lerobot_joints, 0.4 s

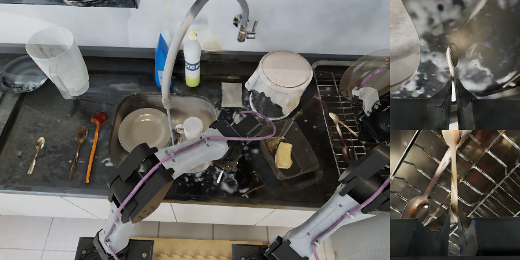R joints -43 130 128 -83 -24 -82, 358 -511 130, 33 24 -91, 65 -76 3, 9. L joints -50 118 90 -49 -4 -27, 268 -89 46, 22 -13 -97, -38 -92 4, 5. Camera -32 0 849, 48 1 -88, 4 -100 1
{"right_j1.pos": -42.6, "right_j2.pos": 130.1, "right_j3.pos": 128.5, "right_j4.pos": -83.2, "right_j5.pos": -23.6, "right_j6.pos": -82.2, "right_grip.pos": 11, "left_j1.pos": -49.6, "left_j2.pos": 118.0, "left_j3.pos": 90.5, "left_j4.pos": -48.6, "left_j5.pos": -4.5, "left_j6.pos": -26.8, "left_grip.pos": 6}

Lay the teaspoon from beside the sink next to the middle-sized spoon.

{"right_j1.pos": -42.6, "right_j2.pos": 128.3, "right_j3.pos": 130.0, "right_j4.pos": -84.2, "right_j5.pos": -23.4, "right_j6.pos": -81.7, "right_grip.pos": 0, "left_j1.pos": -49.4, "left_j2.pos": 115.9, "left_j3.pos": 90.0, "left_j4.pos": -48.5, "left_j5.pos": -5.1, "left_j6.pos": -27.0, "left_grip.pos": 0}
